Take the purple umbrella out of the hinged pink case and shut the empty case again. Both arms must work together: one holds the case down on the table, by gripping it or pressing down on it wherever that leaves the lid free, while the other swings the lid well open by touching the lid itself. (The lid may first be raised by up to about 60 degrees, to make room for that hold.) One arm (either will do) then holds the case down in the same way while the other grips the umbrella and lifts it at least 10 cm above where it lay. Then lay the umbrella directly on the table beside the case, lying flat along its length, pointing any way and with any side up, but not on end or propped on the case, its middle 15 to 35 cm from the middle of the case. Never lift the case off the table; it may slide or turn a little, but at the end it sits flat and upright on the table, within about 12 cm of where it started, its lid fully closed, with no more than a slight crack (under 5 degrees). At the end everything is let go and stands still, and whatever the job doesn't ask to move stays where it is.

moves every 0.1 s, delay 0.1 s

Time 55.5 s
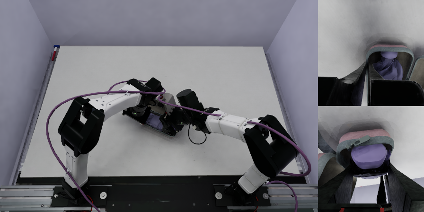C560 R507728358433569529453491412053 L482732362481597515544495590004

R498471507507501505490 L498500502
R497472507507501505490 L498500501
R497472508507501505490 L498500501
R497472508507501505490 L498500502
R497472508507501505490 L498500501
R497472508507501505490 L498500501
R497472508507501505490 L498500502
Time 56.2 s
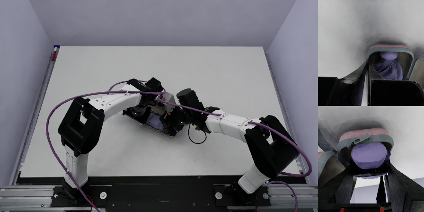C560 R507728357433569528453491412053 L482732362481597515544495590004

R497473508507501505490 L498500502
R495478509507501505490 L498500502
R492484510506500505490 L498500501
R492489509505500504490 L498500501
R491489509505500504490 L498500501
